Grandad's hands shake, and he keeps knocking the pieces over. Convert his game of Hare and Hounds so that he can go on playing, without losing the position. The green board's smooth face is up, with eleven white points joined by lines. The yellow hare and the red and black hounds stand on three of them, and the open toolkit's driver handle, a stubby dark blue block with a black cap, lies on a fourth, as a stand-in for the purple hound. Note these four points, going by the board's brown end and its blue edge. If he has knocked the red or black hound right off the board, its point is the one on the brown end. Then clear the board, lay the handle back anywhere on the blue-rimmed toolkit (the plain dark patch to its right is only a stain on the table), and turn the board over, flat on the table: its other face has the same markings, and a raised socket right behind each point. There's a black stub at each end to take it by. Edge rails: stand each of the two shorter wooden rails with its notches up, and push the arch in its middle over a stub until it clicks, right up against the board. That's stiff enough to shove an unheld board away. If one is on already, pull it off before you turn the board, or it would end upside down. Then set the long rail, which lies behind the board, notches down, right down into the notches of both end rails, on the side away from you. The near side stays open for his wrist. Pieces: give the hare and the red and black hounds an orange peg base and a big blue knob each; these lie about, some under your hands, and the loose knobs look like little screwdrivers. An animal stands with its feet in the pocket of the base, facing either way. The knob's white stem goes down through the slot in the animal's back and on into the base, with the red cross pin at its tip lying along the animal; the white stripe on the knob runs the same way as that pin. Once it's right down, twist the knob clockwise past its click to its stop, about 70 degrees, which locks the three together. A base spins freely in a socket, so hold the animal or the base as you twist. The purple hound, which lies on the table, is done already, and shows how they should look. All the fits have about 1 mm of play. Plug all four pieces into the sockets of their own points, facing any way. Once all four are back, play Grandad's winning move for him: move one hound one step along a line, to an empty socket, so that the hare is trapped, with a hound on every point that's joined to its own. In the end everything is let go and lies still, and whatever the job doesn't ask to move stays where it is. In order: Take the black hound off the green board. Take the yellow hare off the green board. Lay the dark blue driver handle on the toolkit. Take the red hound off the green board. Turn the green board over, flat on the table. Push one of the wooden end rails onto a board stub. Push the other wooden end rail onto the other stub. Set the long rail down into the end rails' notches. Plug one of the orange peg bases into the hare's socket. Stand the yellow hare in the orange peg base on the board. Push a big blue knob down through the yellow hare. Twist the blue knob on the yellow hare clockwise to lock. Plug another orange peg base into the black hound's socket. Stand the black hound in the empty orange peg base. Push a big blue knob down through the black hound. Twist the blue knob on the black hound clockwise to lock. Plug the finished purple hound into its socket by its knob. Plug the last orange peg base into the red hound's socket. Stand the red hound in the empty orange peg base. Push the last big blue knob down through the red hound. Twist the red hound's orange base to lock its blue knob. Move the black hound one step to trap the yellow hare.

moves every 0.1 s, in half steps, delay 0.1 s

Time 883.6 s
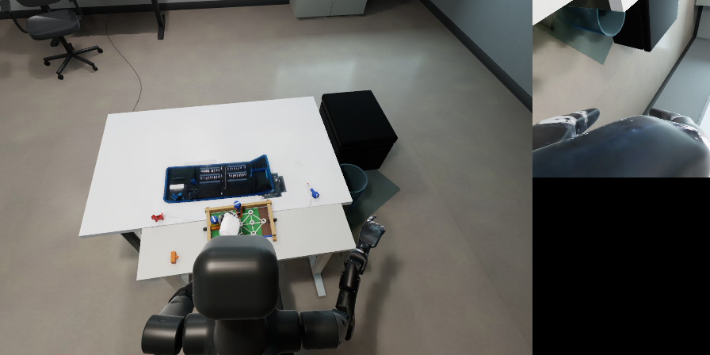C555 R621778383536559572512421560047e572785285 L458776382463571560550461577066e424789302

L376506441483490449500e429510423
L362514438479486459500e422502422
L362520438477484466500
L363526440473480472500
L363532440470480474500
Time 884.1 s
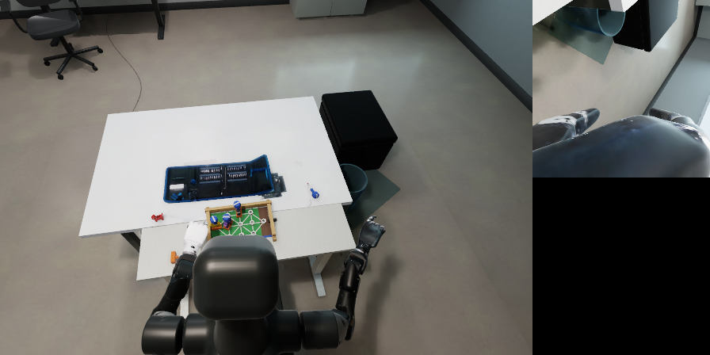C555 R621778383536559572512421560047e572785285 L433778369496589546527457586066e407789286

L367536440468478470500
L367540440465476467500
L388542449462476459500
L405538457462474455500
L428538467464476450500
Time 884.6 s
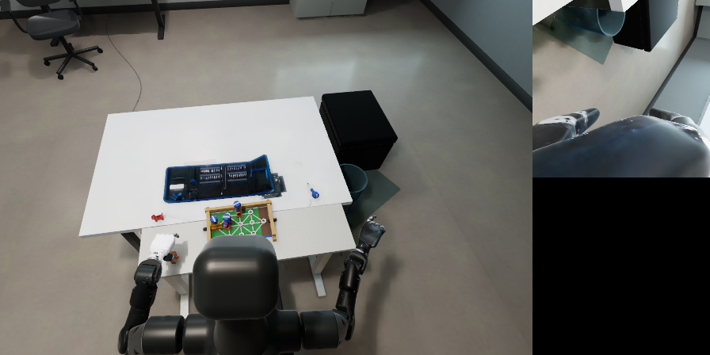C555 R621778383536559572512421560047e572785285 L408786356524595521501478598066e389782272

L439538473465478447500
L462546481476486467500e481486480
L483550490488492486500e491492478
L499534492494500496500
L500516494
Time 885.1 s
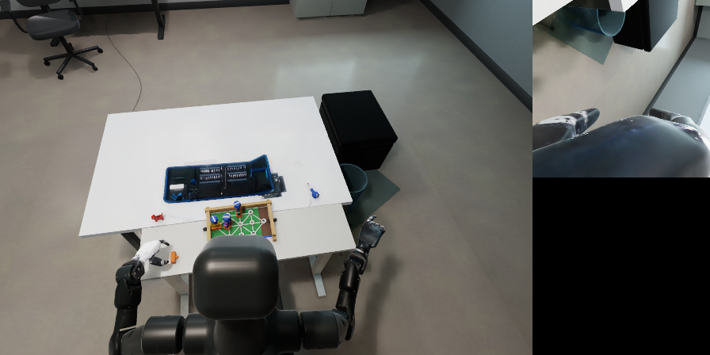C555 R621778383536559572512421560047e572785285 L398796352550586508485499599066e385779268

L498502496
L501500497
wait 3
L506516500
L511530500
L515540500
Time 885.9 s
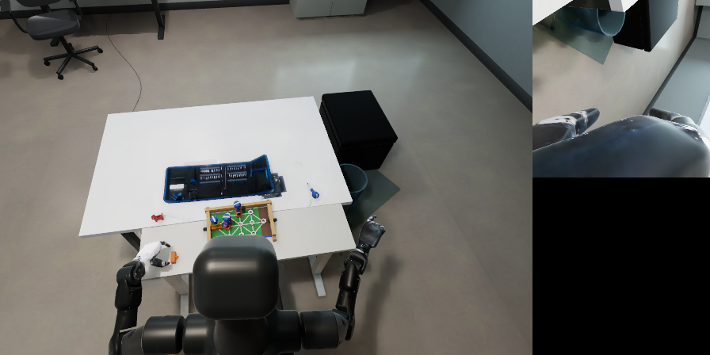C555 R621778383536559572512421560047e572785285 L399798352550586507486500599066e386780267

L515540500499498498500
L511530500
L507522497
L504512498
L502506499
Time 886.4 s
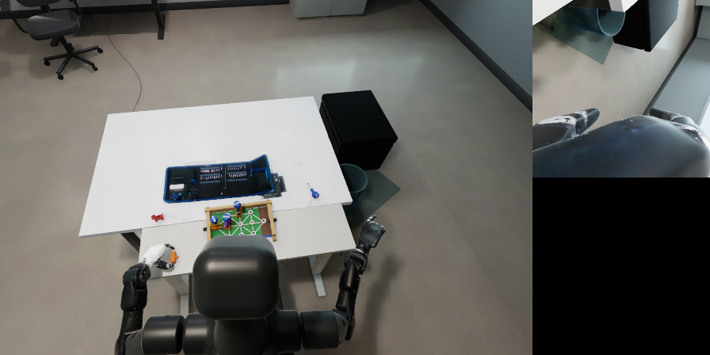C555 R621778383536559572512421560047e572785285 L402805352551586507486500599066e389782266

hold
hold
hold
hold
L500502500500498500468
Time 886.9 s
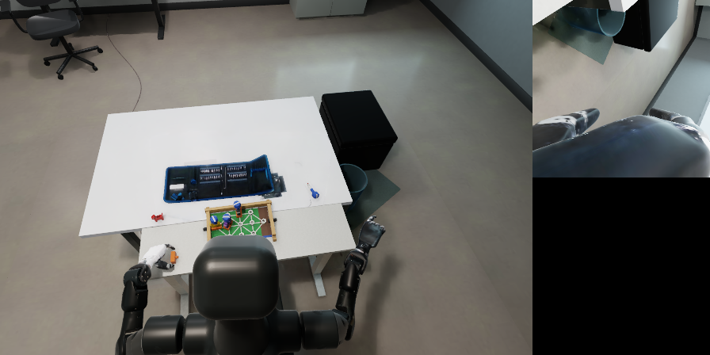C555 R621778383536559572512421560047e572785285 L402805352551586507486500599066e390782266

L500502500500500500468
L500500500500500500485
hold
hold
hold
L500500500500500500506
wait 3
L503474503502500504500
L508450503504502505500
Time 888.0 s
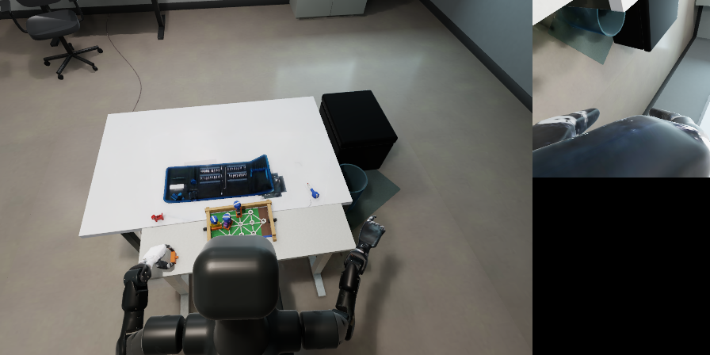C555 R621778383536559572512421560047e572785285 L402805352551586507485500599045e390783265

L522452511522512523500
L531466518537520539500
L547480515543526543500
L551492509542528539500
L562494514542532535500
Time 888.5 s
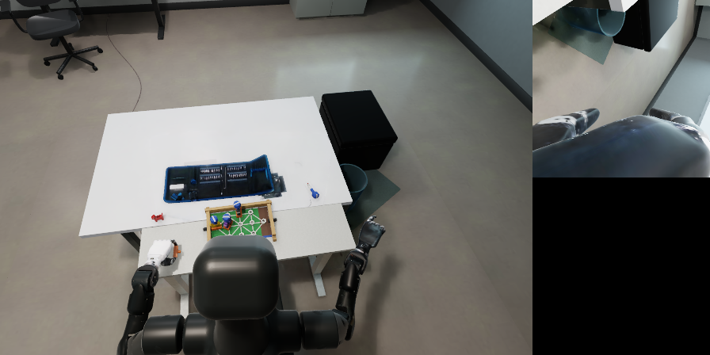C555 R621778383536559572512421560047e572785285 L407796356528592526502472596045e392783264

L570496519540534533500
L578496522541536531500
L580494528542538528500
L578498526540538529500
L577496529538540530500e469486534
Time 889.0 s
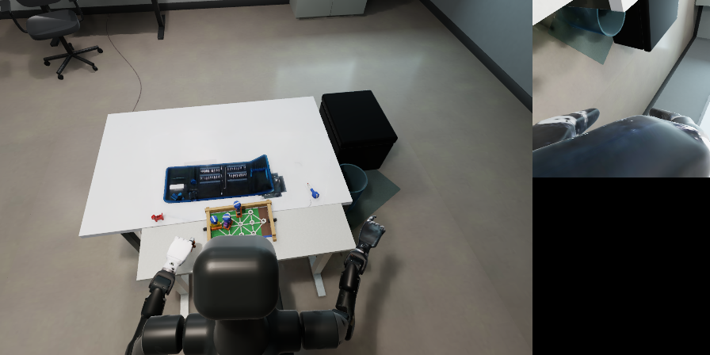C555 R621778383536559572512421560047e572785285 L424793362513582555542445572045e396786261

L573494531538542530500e451476550
L565492532540544533500
L559492534538544534500
L561492533537544532500
L557492533537546532500e467468587
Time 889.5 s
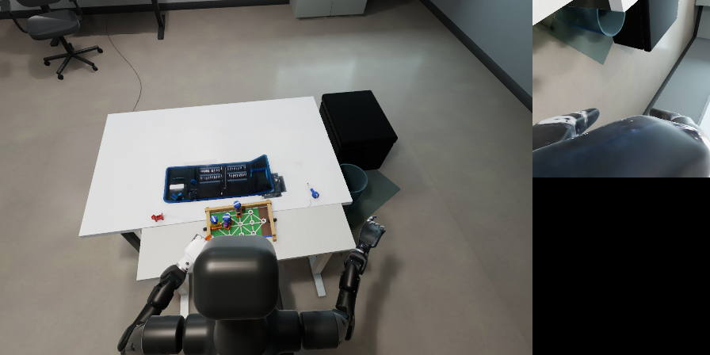C555 R621778383536559572512421560047e572785285 L441793368517563575577443530045e390783272

L557492533535546533500e466462596
L544490534535548538500
L542488533532548536500
L532490530529548538500
L530490526527550539500
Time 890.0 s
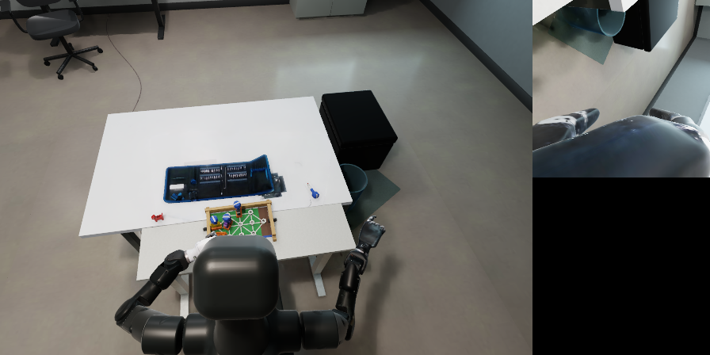C555 R621778383536559572512421560047e572785285 L454793373535549580592467480045e385775292

L528492527522550543500e488430607
L529494529518548544500e496422612
L522508528515532531500
L514522524509514516500
L510522509502504506500
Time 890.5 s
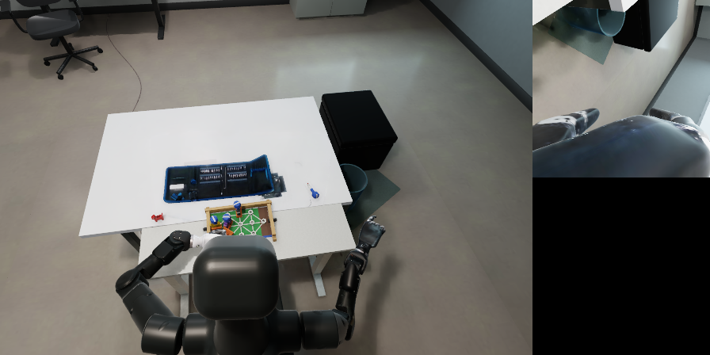C555 R621778383536559572512421560047e572785285 L460795378547550573584500446045e385763312

L509510501
L504498500e499492507
Le498492505
hold
L498496505
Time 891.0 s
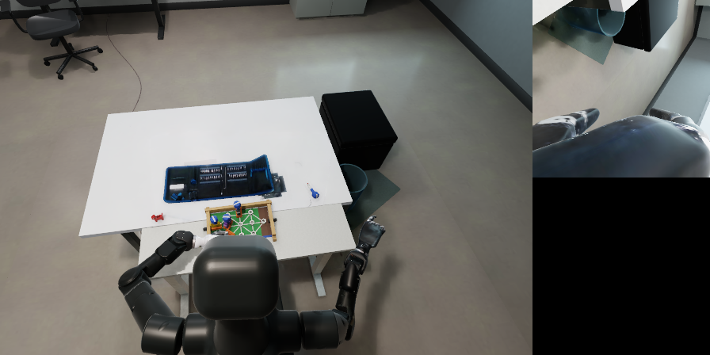C555 R621778383536559572512421560047e572785285 L462798377548552571583501444045e386763314

L497498503
hold
hold
hold
hold
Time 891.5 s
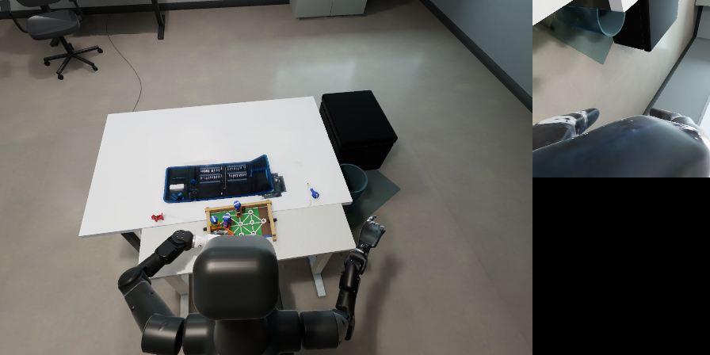C555 R621778383536559572512421560047e572785285 L461798378547551572583501445045e386763314

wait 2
L498504496
L497508493
L498510494
L498510496
L500514496e498494505
L500518496e500496506
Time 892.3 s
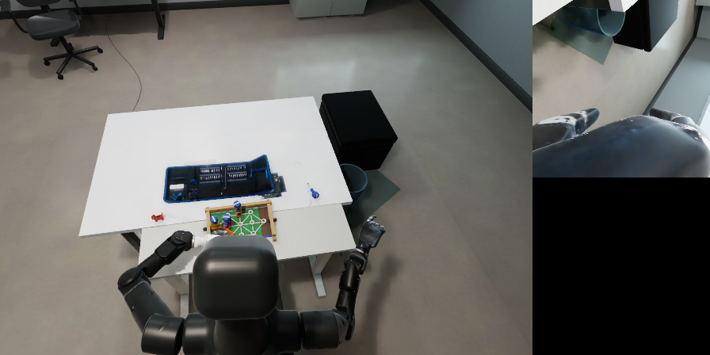C555 R621778383536559572512421560047e572785285 L461798377547550572583501445045e386763314

L498516496
L500512500
L502516499
L503520501
L503522501
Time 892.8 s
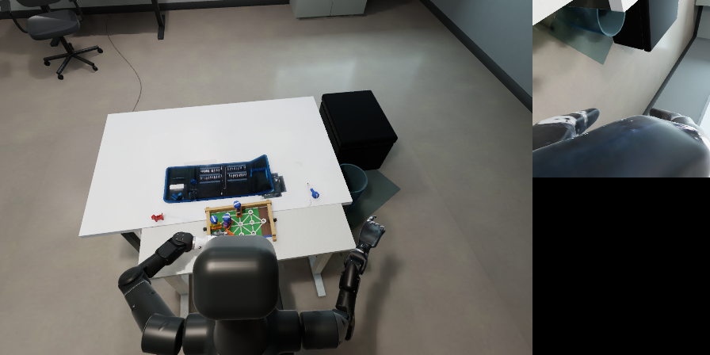C555 R621778383536559572512421560047e572785285 L461801378547550572584501445045e386763314

L502516499
L501508497
L501506497
L501506497
L501506497
L501506497
L501506497
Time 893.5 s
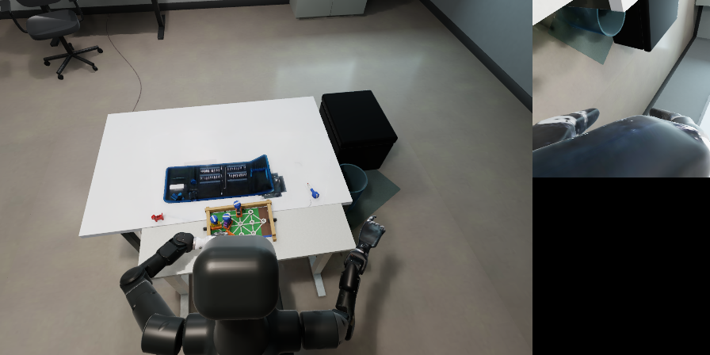C555 R621778383536559572512421560047e572785285 L461803378547551572583501445045e387763315

hold
hold
L502500499500500500524
L502500499500500500524
L502500499500500500513
